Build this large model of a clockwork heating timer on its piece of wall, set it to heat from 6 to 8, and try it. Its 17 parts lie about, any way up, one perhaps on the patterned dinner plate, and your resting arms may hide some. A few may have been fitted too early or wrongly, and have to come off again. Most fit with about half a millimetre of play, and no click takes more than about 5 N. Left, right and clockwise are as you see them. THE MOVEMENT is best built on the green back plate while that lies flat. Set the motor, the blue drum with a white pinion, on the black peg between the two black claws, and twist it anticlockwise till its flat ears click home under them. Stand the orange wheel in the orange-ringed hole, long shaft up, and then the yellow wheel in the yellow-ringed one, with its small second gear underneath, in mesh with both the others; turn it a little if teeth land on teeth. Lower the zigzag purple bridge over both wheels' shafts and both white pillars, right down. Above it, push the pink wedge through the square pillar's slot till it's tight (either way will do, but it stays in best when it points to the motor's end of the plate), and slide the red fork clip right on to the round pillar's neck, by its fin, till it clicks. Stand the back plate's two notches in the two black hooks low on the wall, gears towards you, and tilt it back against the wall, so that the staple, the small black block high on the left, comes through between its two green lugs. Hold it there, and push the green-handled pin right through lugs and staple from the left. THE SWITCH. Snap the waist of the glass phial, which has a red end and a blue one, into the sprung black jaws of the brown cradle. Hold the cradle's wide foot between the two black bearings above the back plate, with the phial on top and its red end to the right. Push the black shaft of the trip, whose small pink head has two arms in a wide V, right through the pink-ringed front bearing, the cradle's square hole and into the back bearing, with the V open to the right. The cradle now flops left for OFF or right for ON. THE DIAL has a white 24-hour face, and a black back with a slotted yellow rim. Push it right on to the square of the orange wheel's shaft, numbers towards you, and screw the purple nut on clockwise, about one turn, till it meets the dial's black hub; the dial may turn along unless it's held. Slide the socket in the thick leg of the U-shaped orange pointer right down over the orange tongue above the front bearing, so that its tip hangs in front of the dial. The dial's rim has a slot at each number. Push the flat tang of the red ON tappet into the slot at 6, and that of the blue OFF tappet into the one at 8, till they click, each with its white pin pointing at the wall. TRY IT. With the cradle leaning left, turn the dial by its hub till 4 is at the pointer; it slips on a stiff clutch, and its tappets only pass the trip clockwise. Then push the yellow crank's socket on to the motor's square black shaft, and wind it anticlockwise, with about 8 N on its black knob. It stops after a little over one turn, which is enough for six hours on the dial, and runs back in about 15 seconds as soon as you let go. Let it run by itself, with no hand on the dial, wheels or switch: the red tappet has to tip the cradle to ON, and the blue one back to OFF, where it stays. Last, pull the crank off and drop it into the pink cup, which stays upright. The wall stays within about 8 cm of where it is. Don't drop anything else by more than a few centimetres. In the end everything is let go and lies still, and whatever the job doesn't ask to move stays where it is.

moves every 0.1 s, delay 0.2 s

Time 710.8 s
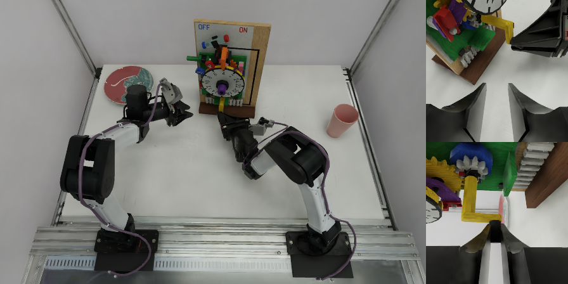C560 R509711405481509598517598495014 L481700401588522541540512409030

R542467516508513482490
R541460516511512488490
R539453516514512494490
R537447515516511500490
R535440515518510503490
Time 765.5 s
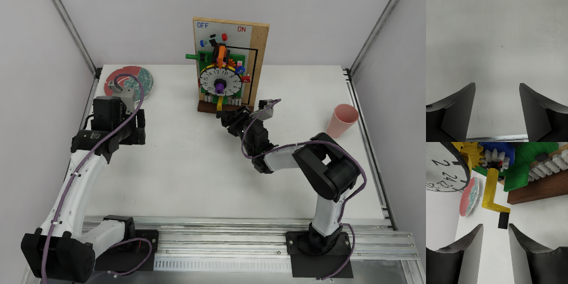C560 R512704400471516594564577507036 L438689370507571570600500490060

R497501504505515470500
R497507505504515469500
R497514505503515468500
R497517504502515467500
R496515504502514467500
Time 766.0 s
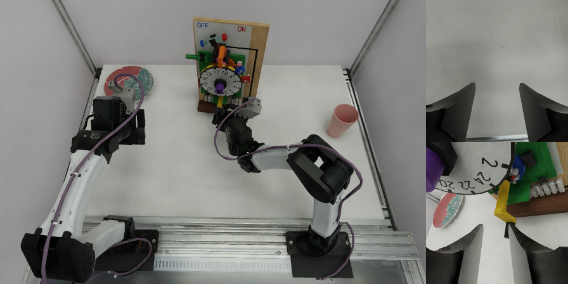C560 R509700402489512599584555503036 L438689370507571570600500490060

R498510502501511475500
R499508502501510477500
R498506502502511477500
R496506502502509480500
R492507501502509479500
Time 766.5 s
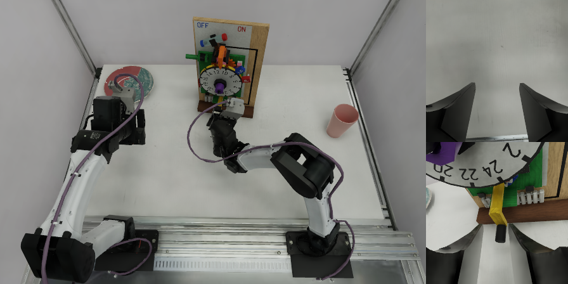C560 R507703403504509600596527494036 L438689370507571570600500490060

R493507499503509478500
R493503501503509481500
R494503499502506487500
R497502497500504492500
R497500497500503496500
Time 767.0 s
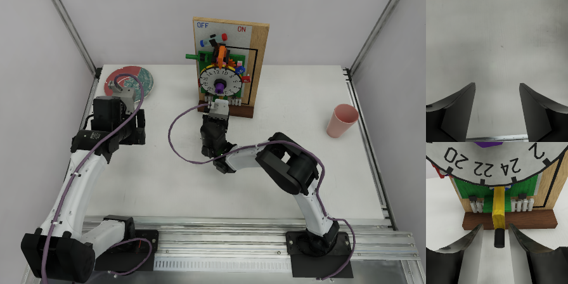C560 R505704405514503599599506486036 L438689370507571570600500490060

R496501498500502497500
R494501498
R494503498
R496506498
R498506499
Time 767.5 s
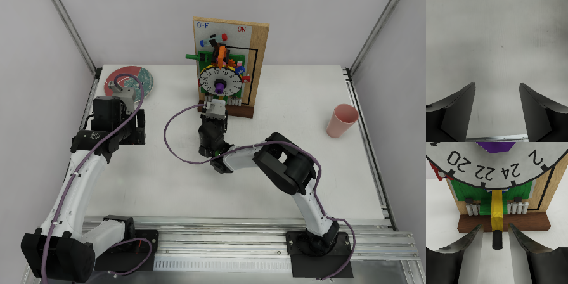C560 R506703405518501598598502482036 L438689370507571570600500490060

R500503500
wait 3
R504498504
R508496508
R508496513
R507496515
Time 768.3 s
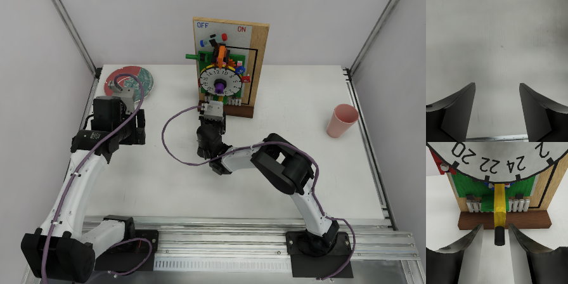C560 R505704404518501598598500482036 L438689370507571570600500490060

R507495515
R505497515
R503500513
R502501514
R502502512
